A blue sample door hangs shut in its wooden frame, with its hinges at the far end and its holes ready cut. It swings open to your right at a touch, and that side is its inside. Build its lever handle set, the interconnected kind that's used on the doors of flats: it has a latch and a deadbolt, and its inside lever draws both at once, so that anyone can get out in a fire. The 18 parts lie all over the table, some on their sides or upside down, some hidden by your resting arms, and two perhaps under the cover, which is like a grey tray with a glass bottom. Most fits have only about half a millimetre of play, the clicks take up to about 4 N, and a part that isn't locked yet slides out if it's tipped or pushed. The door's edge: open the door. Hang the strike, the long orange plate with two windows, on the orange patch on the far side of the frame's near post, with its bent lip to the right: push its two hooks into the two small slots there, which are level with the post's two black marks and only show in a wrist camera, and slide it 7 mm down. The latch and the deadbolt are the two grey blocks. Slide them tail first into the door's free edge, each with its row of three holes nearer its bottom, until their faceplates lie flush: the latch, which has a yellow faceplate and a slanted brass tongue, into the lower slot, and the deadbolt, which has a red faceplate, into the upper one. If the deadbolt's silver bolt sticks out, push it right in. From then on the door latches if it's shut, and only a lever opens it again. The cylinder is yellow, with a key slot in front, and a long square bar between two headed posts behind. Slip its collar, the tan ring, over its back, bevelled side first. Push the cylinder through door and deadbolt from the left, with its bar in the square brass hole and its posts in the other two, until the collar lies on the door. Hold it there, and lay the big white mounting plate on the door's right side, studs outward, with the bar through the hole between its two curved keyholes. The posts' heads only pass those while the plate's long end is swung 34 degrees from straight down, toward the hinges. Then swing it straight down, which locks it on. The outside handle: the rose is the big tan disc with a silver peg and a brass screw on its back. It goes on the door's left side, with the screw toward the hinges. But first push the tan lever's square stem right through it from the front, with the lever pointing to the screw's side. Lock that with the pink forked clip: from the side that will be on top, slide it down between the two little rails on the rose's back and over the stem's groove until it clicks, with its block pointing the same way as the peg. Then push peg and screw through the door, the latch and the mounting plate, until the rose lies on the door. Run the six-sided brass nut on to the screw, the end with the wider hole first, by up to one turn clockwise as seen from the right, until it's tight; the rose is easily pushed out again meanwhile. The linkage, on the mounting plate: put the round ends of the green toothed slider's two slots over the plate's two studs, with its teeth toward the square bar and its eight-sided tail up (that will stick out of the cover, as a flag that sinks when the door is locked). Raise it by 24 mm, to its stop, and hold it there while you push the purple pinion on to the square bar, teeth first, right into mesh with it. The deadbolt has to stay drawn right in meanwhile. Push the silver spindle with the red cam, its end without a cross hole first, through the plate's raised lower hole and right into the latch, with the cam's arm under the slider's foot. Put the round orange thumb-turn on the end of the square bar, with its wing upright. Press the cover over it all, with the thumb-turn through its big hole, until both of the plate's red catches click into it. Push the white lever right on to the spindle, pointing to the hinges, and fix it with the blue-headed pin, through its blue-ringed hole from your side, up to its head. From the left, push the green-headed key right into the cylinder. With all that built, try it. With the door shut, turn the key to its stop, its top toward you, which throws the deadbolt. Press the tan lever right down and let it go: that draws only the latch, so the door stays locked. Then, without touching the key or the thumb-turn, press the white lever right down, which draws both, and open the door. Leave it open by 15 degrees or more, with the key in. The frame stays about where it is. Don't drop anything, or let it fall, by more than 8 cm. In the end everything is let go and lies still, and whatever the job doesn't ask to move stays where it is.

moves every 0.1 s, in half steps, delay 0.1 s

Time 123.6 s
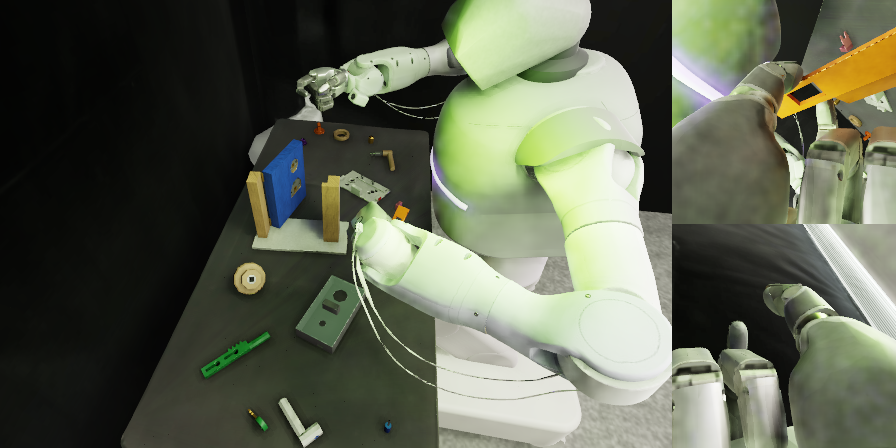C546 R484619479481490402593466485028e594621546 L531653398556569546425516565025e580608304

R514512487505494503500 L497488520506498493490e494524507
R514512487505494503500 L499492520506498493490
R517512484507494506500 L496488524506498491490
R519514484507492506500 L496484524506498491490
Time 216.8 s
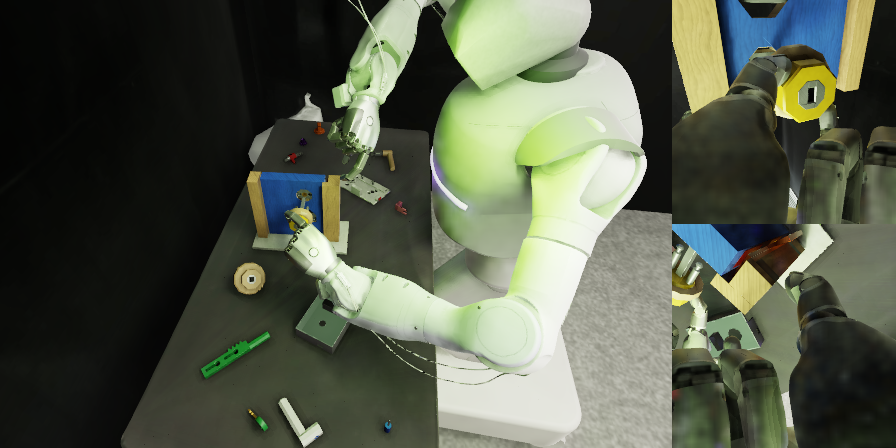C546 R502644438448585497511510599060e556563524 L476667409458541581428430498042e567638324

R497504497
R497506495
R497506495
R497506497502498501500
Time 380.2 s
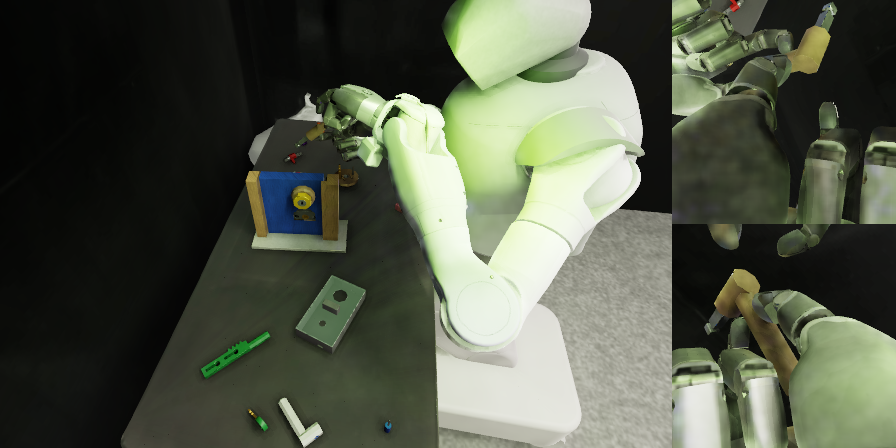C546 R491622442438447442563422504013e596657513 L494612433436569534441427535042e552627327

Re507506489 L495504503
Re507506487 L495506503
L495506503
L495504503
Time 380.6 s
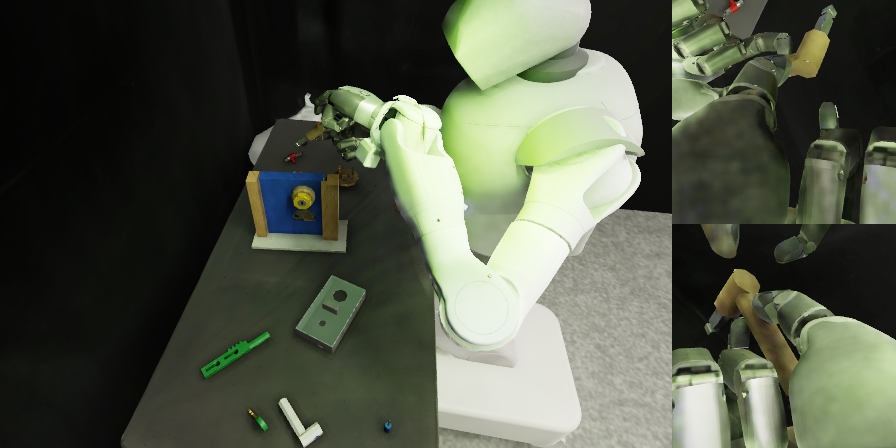C546 R491622442438447442563422504013e597658512 L493613434436569534441427535042e552627328

L495504503
L498504501
hold
hold
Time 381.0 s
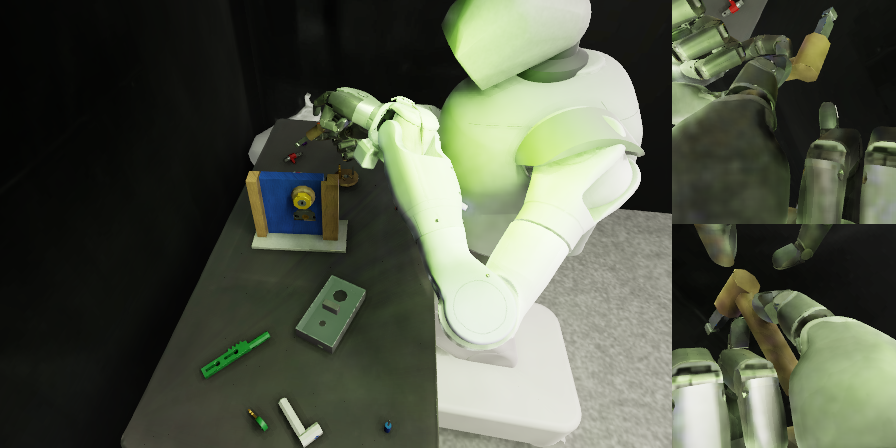C546 R491622442438447442563422504013e597658512 L492613434436569534441427535042e551628328

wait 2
L495506503
L490510506501500502500
L490510506
L490510506499500502500
L491510504499500504500
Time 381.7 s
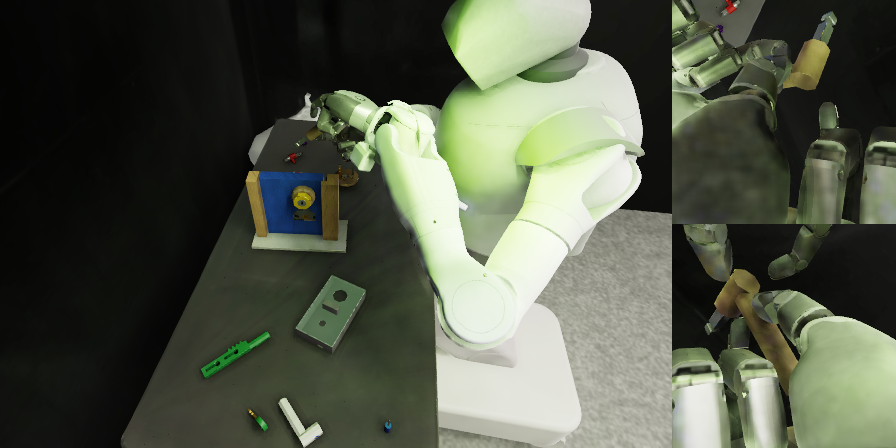C546 R491622442438447442563422504013e597658512 L490615435435568535442426535042e551628328

L493508504
L495508505502502501500e497488495
L495506505e495486495
L492504500
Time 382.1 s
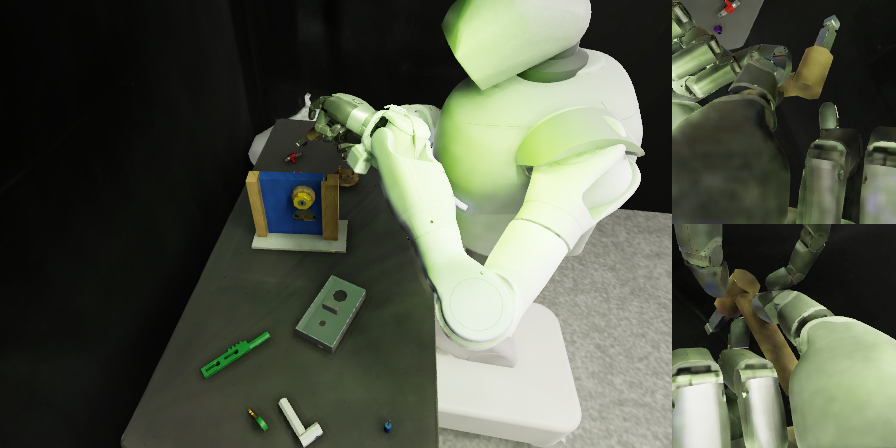C546 R491622442438447442563422504013e597658512 L489617436434566536444425535042e551628328

L494506500501498502500
L495506503
L495506503
L495504503e495488497
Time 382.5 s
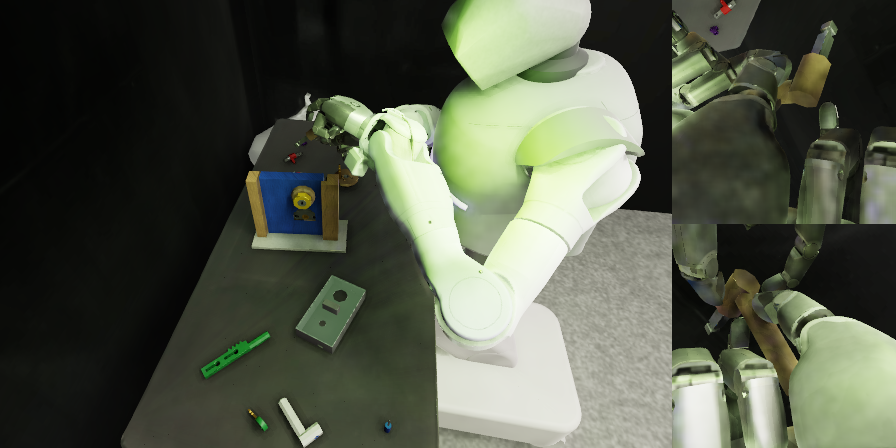C546 R491622442438447442563422504013e597658512 L488618436433566536444425534042e551627328

Le495486495
L496500499
L496504501499500502500
L495504503
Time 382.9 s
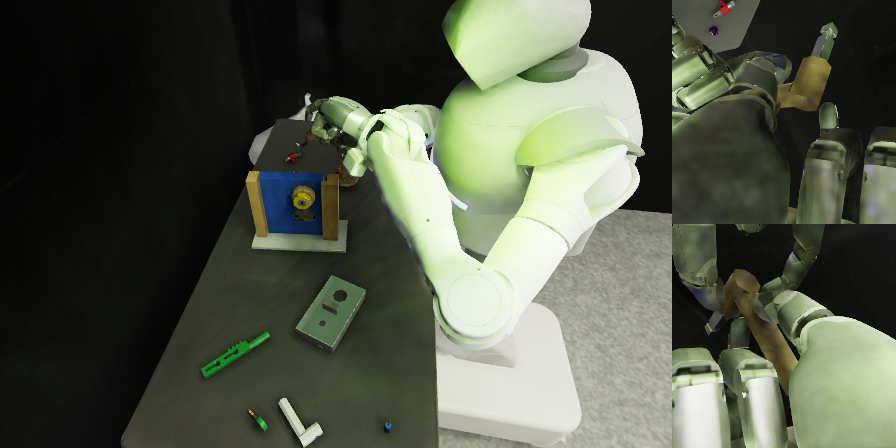C546 R491622442438447442563422504013e597658512 L487619437433565536444424534042e550626328

L495504503
L495504503501502502500
L495504503
L496506501
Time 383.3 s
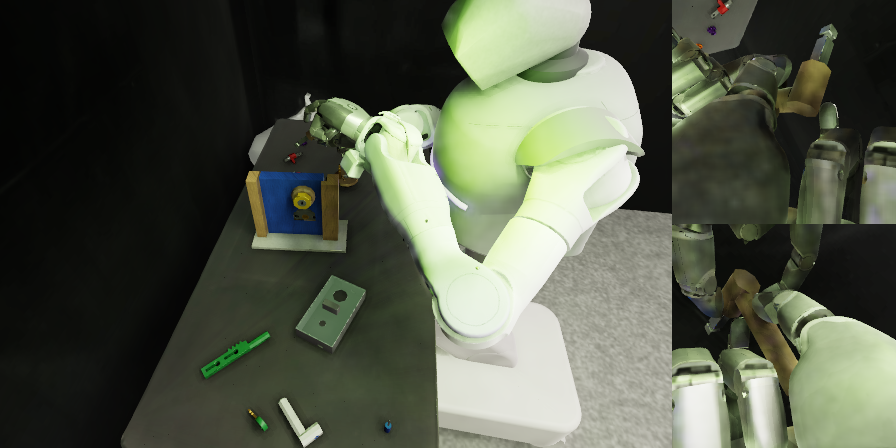C546 R491622442438447442563422504013e597658512 L486620437432564536446423535042e550626328

L498502499500500500460e497490497
L500500500500500500460e497488497
L498498499500498500484
L498498499500498500484
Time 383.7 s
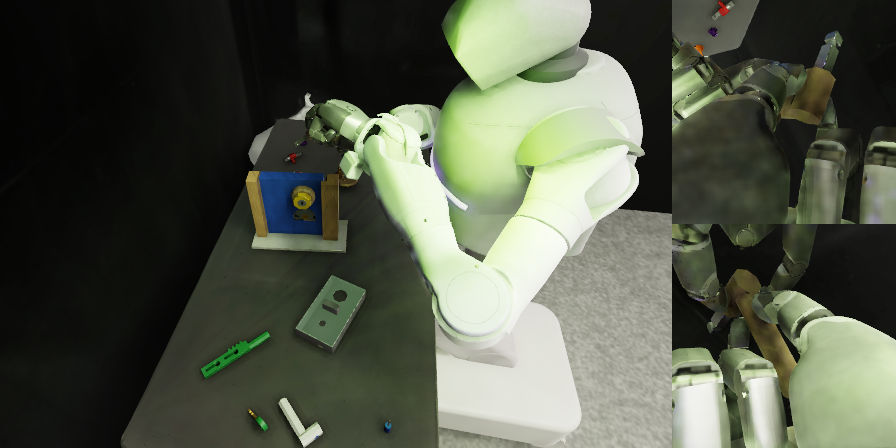C546 R491621442438447442563422504012e597658512 L486621438433564536446424535019e550625328

L499498498500500500484
hold
hold
hold
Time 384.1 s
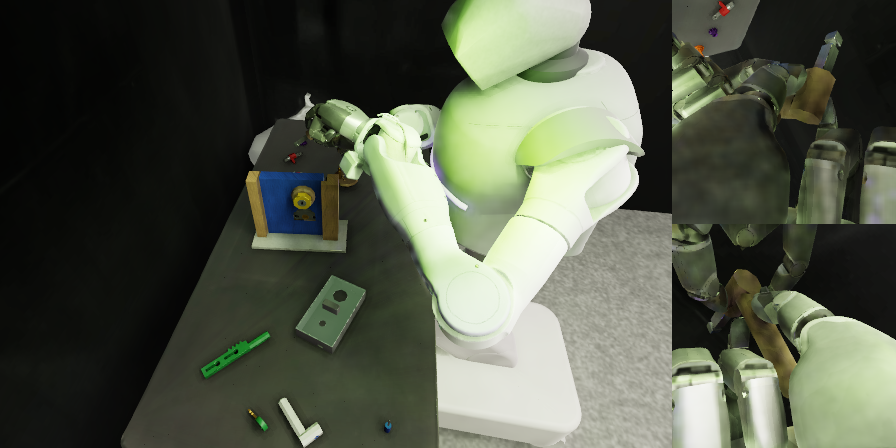C546 R491621442438447442563422504012e597658512 L486621438433565536446424535019e549625328

hold
R498500499500500500529
R498500499500500500529
R500500500500500500521
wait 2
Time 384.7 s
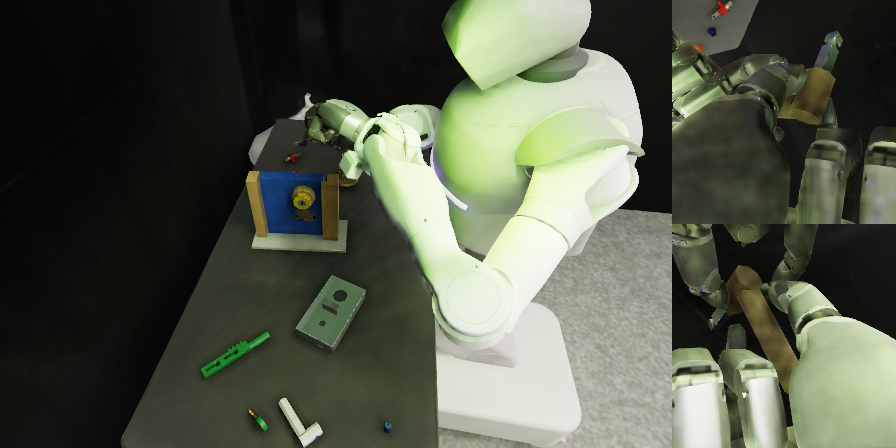C546 R491622442438447442563422504036e597658512 L486620437433564536446424535019e549625328

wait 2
R505504505
R510508509
R512510509
R509506506
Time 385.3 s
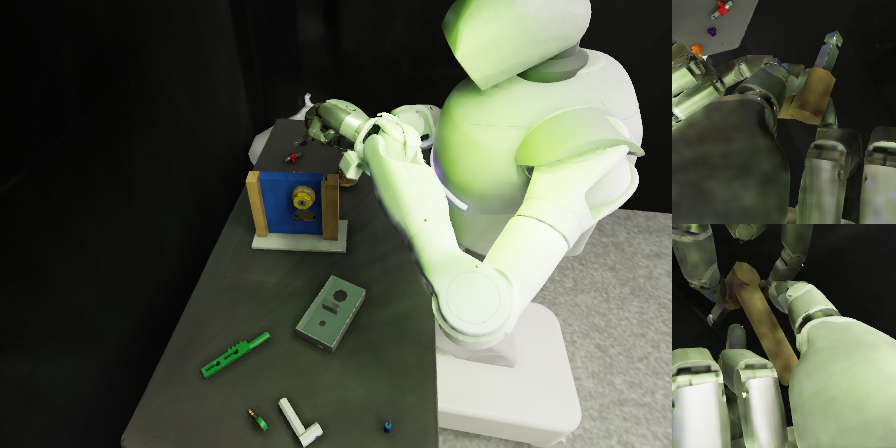C546 R492623443438447442563422504036e598658513 L486620437433564536446424535019e549625328

R507506506
R508508508
R508508508
R507506506
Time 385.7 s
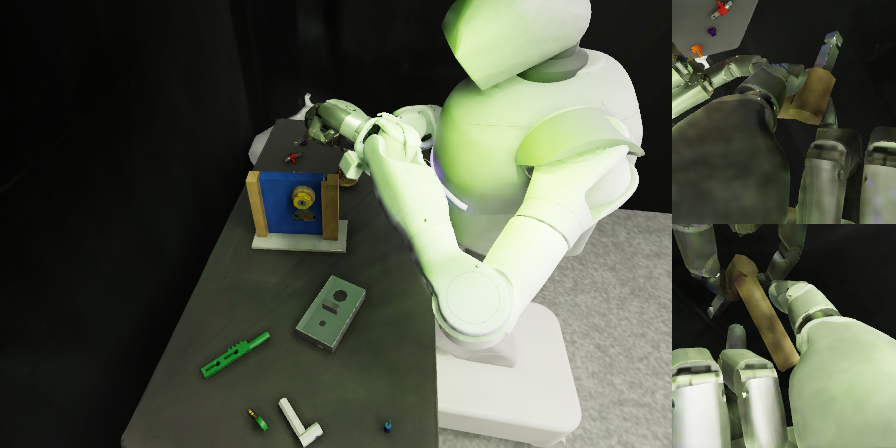C546 R494624445438447442563422504036e601657514 L486620437433564536446424535019e549625328

R507506506
R507506506
R507504504
R505504503
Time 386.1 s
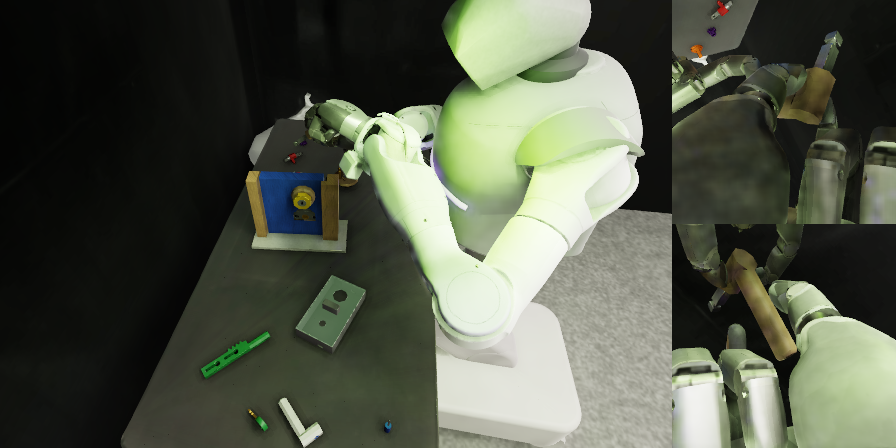C546 R495625446438447442563422504036e603657515 L486620437433564536446424535019e549625328

R503504503
R503504503
R505504505
R505504505
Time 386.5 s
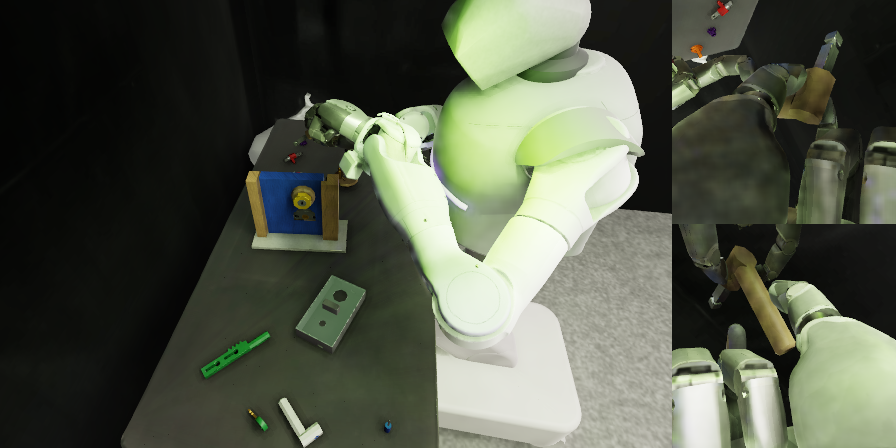C546 R496626447438447442563422504036e605656516 L486620437433564536446424535019e549625328

R505504503e514502495
R505504503e514502495
R505504503
R505504503
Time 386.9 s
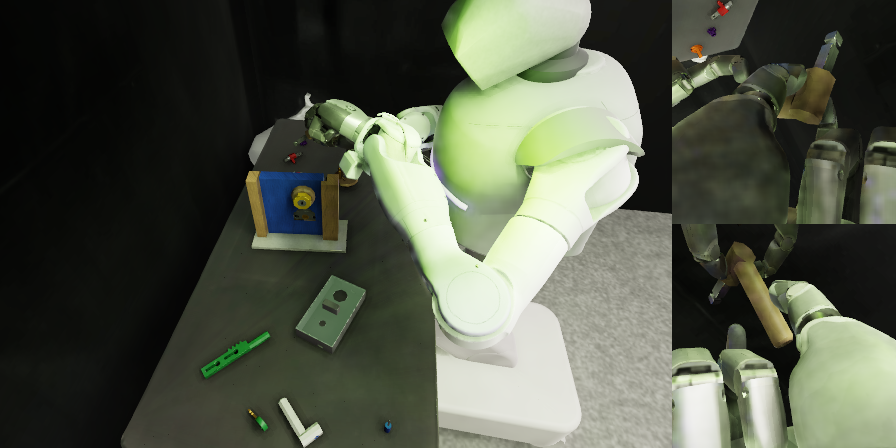C546 R497627448438447442563422504036e607656516 L486620437433564536446424535019e549625328

R505504503
R503502503
hold
hold
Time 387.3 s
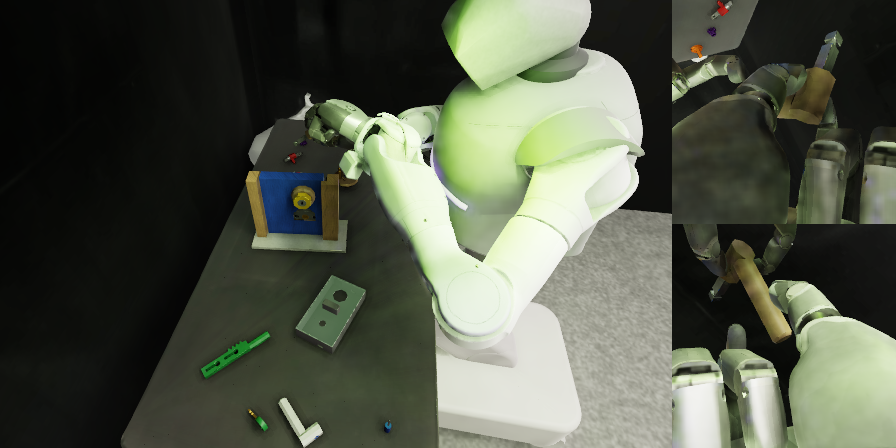C546 R498627449438447442563422504036e608656516 L486620437433564536446424535019e549625328

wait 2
R507506506 L500500500503498497490
R515512514 L500502500506498493490
R518516517 L502502501506500493490
R515514514 L500500500506500493490
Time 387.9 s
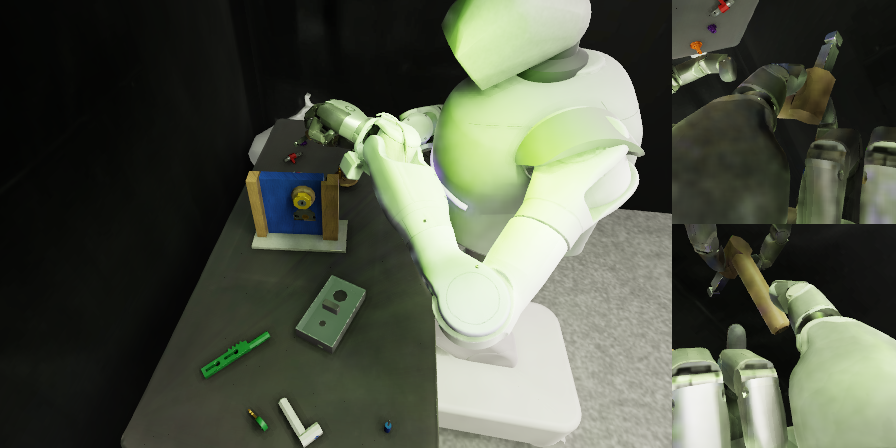C546 R500629451438447442563422504036e611654518 L486621437434565537443424532019e550625328

R515514514502500501493 L500500500508500492490
R514516516504498499493 L500502500509500490490
R514518516504498499500 L501502498509498488490
R516518517504500499500 L501500498509498488490
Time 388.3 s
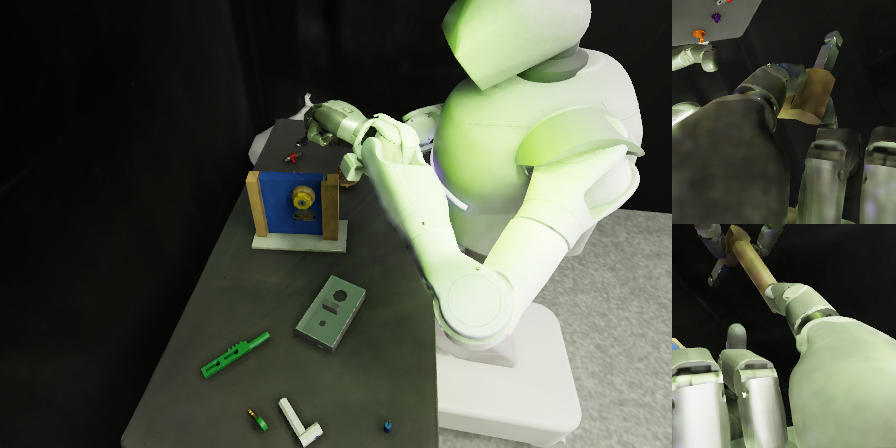C546 R503632454439448440563422503032e616651521 L486621437438567541438426528019e550626328

R511512513504500501500 L502500501506500491490
R503514511512496501500 L500502500511500489490
R500520516520494501500 L501502498517498482490e512530509
R500520516522494502500 L501502498515498481490e513534512
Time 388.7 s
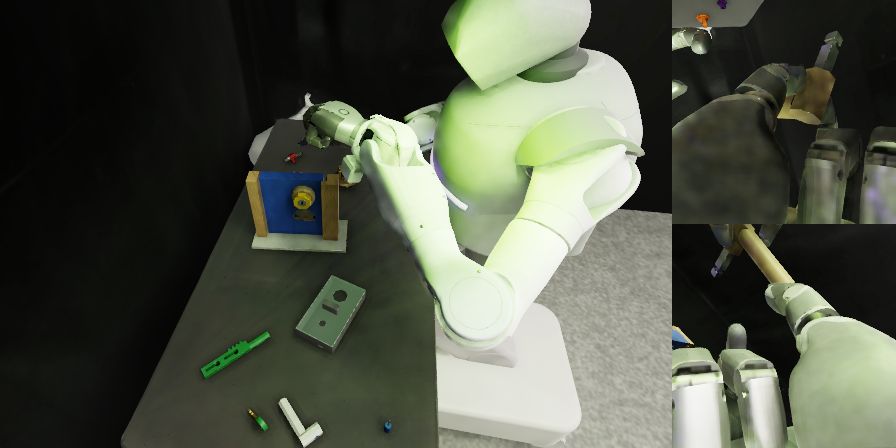C546 R505635457440452436563422499032e618647525 L486621437444569546432430522019e551628328

R500522515523494500500 L504504501515500483490
R500522516523492500500 L502502501515500481490
R500522516522492502500 L501502498515498481490
R500522516524494502500 L501502498515498481490e515530514
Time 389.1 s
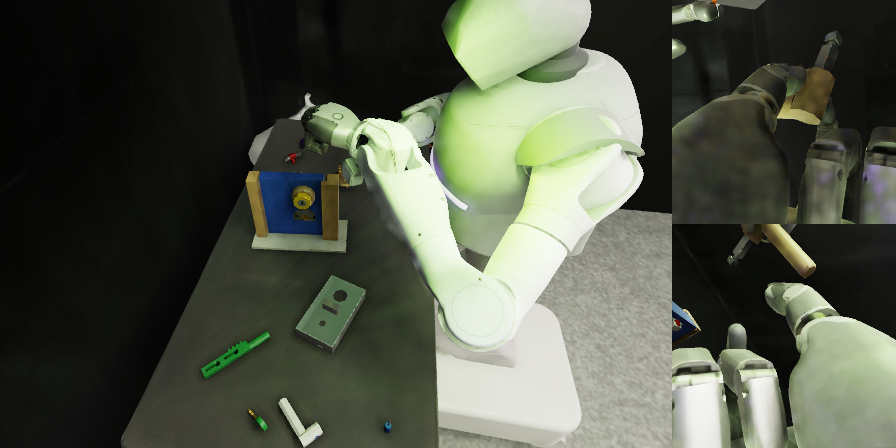C546 R505639460443462427564423491032e617642532 L486621437452570553424437515019e553632330

R499522518525494500500 L502502501515498481490e516536519
R500522516525492500500 L502504501515500481490
R500522516525492500500 L501502498515500481490
R499522518525492500500 L502502499517498482490
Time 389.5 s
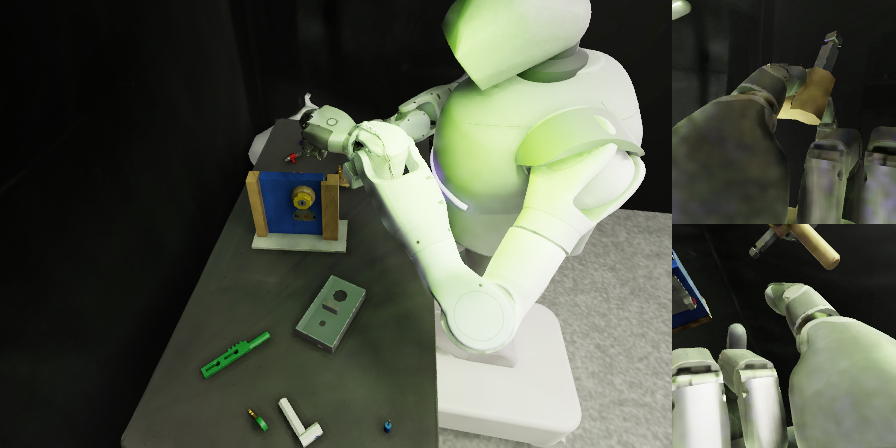C546 R505644464448477418565427479032e615634538 L486621436462569561415448506019e556638333

R500522516522494502500 L502502501517498482490e516530519
R500522516522494502500 L500502500515500481490e515532523
R499522518525492500500 L502502501515500481490
R499520518525492500500 L502502499515498481490
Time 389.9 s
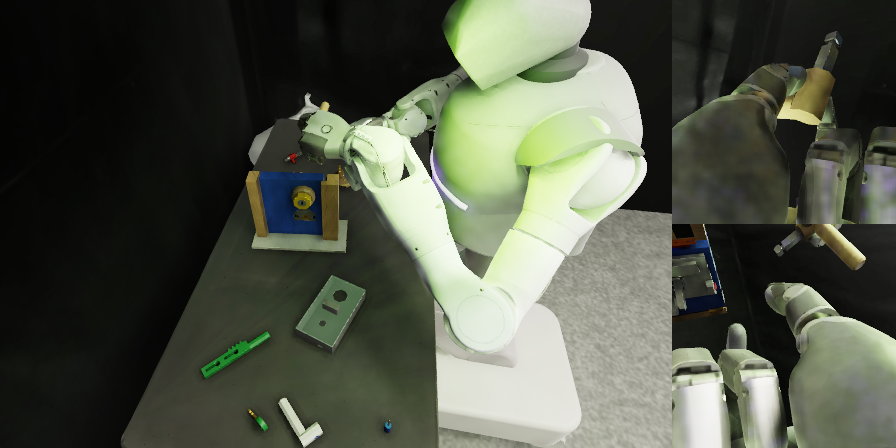C546 R505648467452489413567431472032e613628542 L486622436470566568409458500019e558642335

R500520516525494500500 L502502499515498481490
R500522516525494500500 L502502501517498482490
R497522518522492502500 L500502500517498482490e515526523
R497522518522492502500 L501502498515500481490e516526525
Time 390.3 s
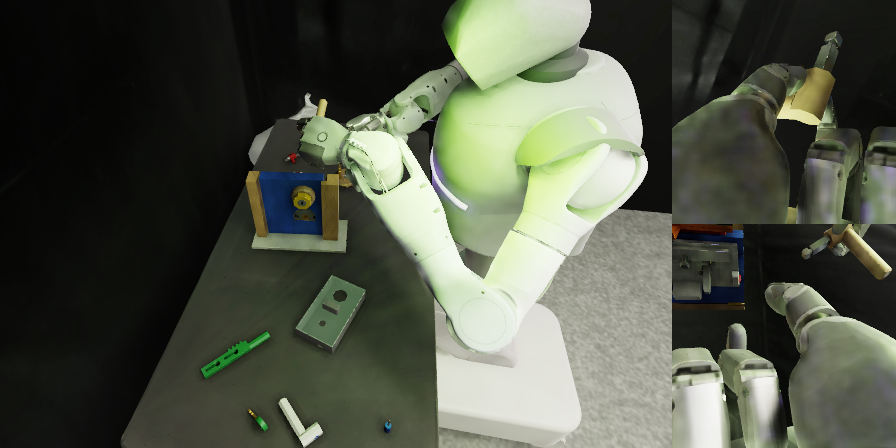C546 R505653471457507410569438463032e610621546 L486622436478561576404473494019e561645338

R500522516525494500500 L502502499516500479490
R500520516525494500500 L502502499515498481490
R499520518525492500500 L502502501515498481490
R499522518525492500500 L502502501517500482490
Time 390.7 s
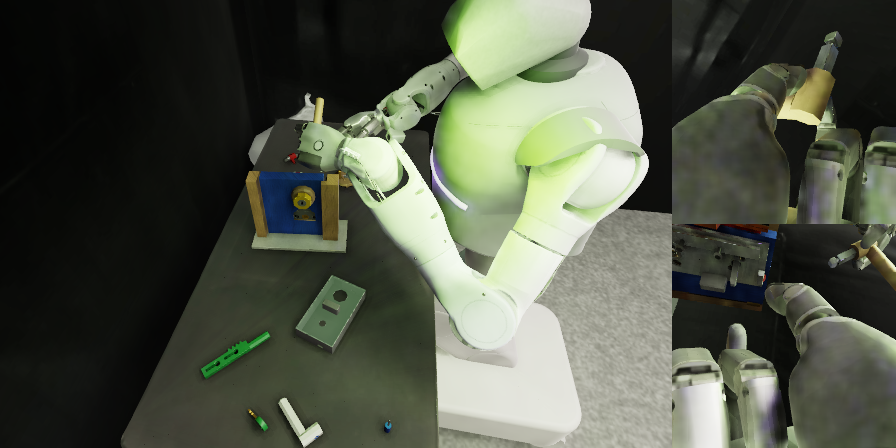C546 R505658475462522410572446456032e608616548 L487622435486554583401487491019e563650341

R499522518522494502500 L501502498517500482490
R500520516522494502500 L501502498515498481490
R500522516525492500500 L502500501515498481490
R499522518525492500500 L502500501515498481490
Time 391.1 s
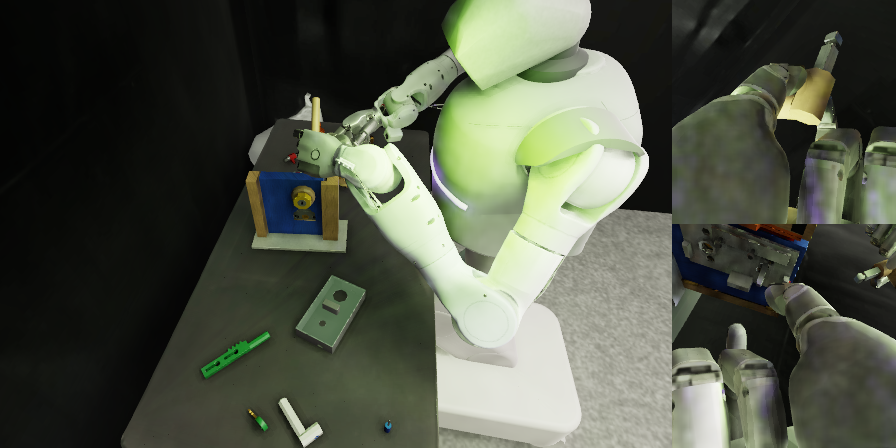C546 R505662479466537414575455451032e607613549 L487622435492545589401502490019e565651343

R497520518523494500500 L501502498517498482490
R497520518523494500500 L499502496515498483490e494478467
R500520516522492502500 L502502499515500481490e491474464
R500522516524492502500 L499502496515498483490
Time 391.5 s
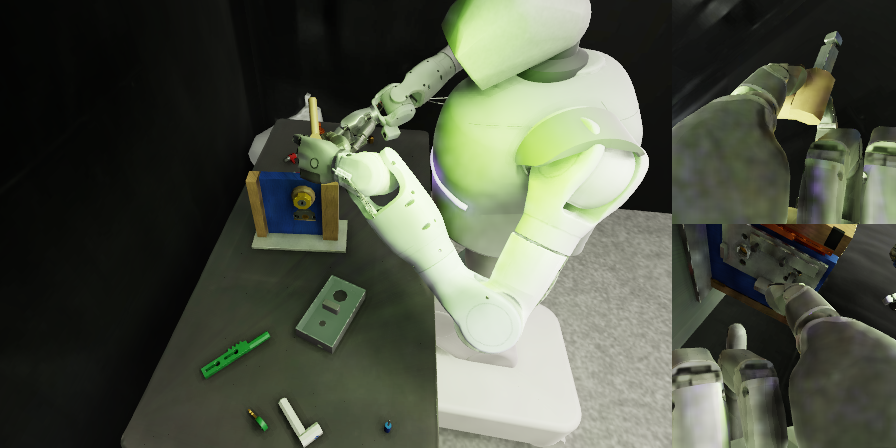C546 R504667482471552420577464448032e605611550 L487623435496535594402517490019e565649339

R499522518525494500500 L501502498515498481490
R499520518523494500500 L502502501515500481490e497486481
R499520518523492500500 L501502498515498483490
R497522518525492500500 L501500498515498481490
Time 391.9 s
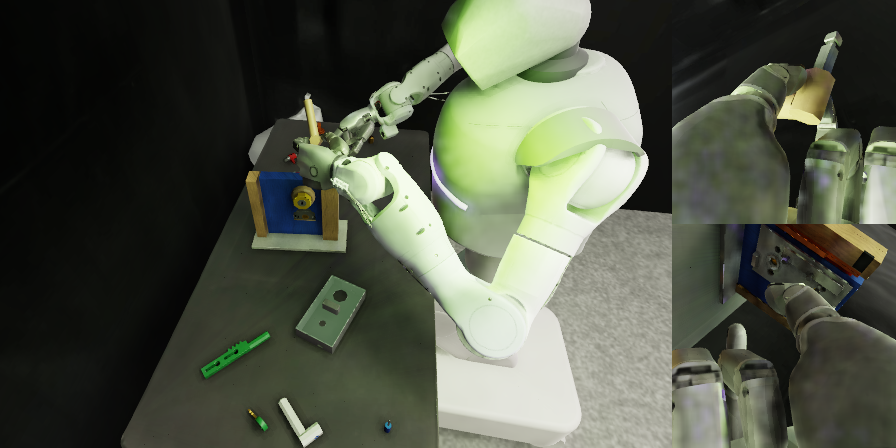C546 R504671485474564427580472447032e605611550 L487623435499525597405529491019e564647336

R498522516522494502500 L502502499515498481490e500488485
R500520516522494502500 L501502498515498481490e499486481
R499520518525492500500 L501502498515500481490
R498520516523494500500 L501500498515500483490
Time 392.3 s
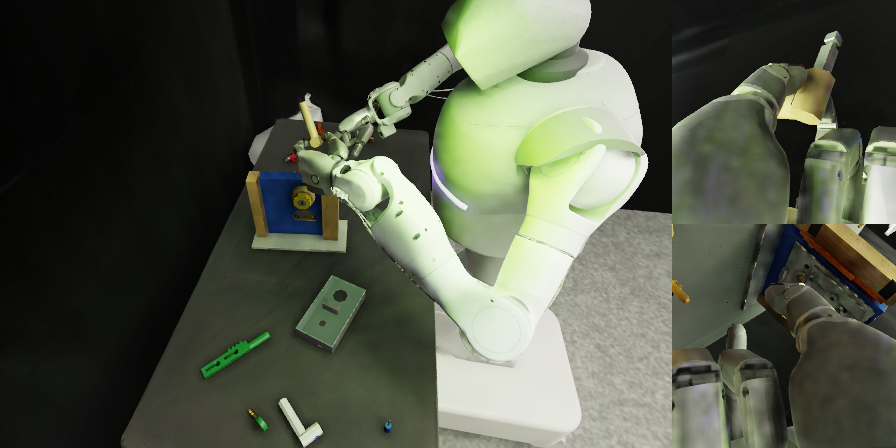C546 R504676490478577440583483447032e604612550 L487623434500513599411545495019e565645333

R498512508512496501500 L500500500511498490490e496482482
R500510508510496501500 L500500500508498492490e492474475
R499514512516496500500 L499500496509500490490
R499514512516496500500 L502502499511500489490
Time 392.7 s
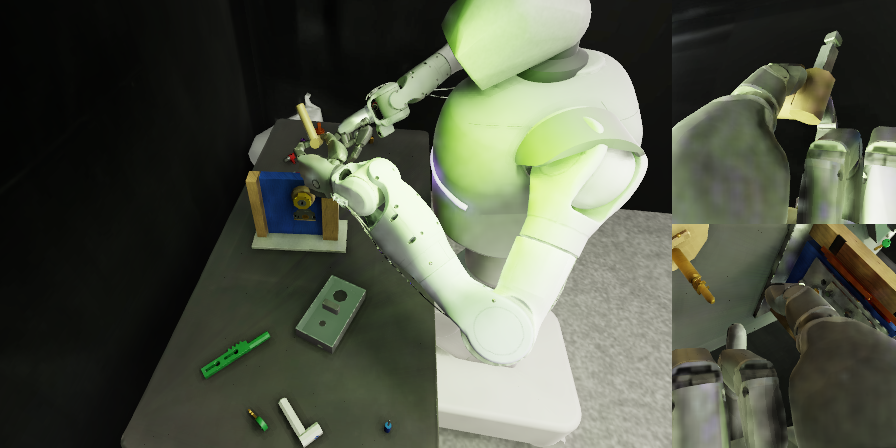C546 R504679492479582447585489449032e603613549 L487623434500505600414552497019e564643331

R499512510515496500500 L502502501509498488490e496484484
R500510508510496501500 L500500500507500489490e489474479
R498510508510498501500 L499498498506500493490
R498510508510498501500 L501500498508498492490
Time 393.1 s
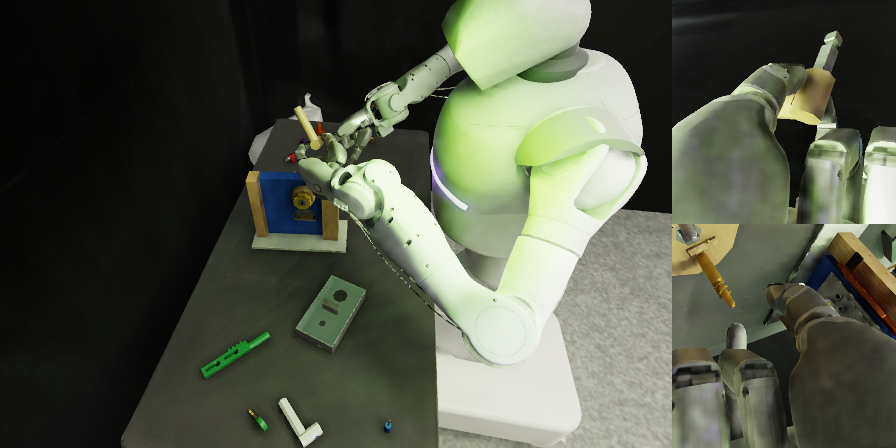C546 R504682494481587455587494450032e603614549 L488624434500499600419559501019e564641329

R500508506510496501500 L502500499509498490490e495484486
R500508506508496500500 L502500501508500492490e491476481
R498508506508498500500 L499498498506500493490
R498506506508498500500 L500500500506500493490
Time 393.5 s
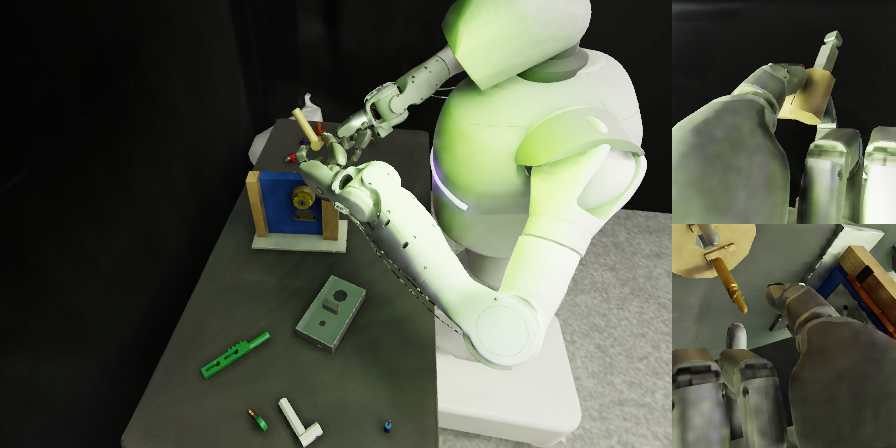C546 R504683495482590461588497452032e603615549 L488624434499493600423564504019e563638327

R498506506506498500500 L500500500505500495490
R499504504 Le491480487
R499504504504500501500 L500500500505500495490e490476485
R499504504506498502500 L499498496506498491490
